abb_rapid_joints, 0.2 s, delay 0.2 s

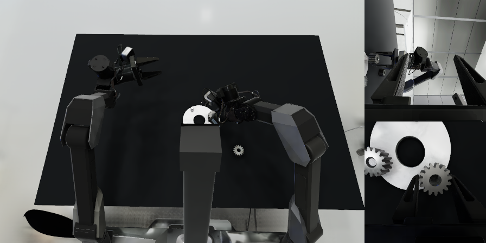R joints 36 109 -88 20 -7 -20, 410 -71 46, 31 34 -89, 74 -67 0, 42. L joints -5 112 -86 -59 -72 -98, 510 141 236, 24 -97 4, 3 5 100, 64. Camera 19 33 923, 39 2 -92, 2 -100 -2
T_ROB_R: MoveAbsJ [35.8,109.3,-88.4,20.5,-6.9,-20.1], vmax, fine, tool0;
T_ROB_R: g_MoveTo 42.0;
T_ROB_L: MoveAbsJ [-4.6,111.8,-85.8,-58.6,-71.9,-97.9], vmax, fine, tool0;
T_ROB_L: g_MoveTo 63.5;

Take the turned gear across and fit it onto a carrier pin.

T_ROB_R: MoveAbsJ [35.3,110.3,-86.8,18.5,-6.5,-20.4], vmax, fine, tool0;
T_ROB_R: g_MoveTo 28.3;
T_ROB_L: g_MoveTo 62.8;
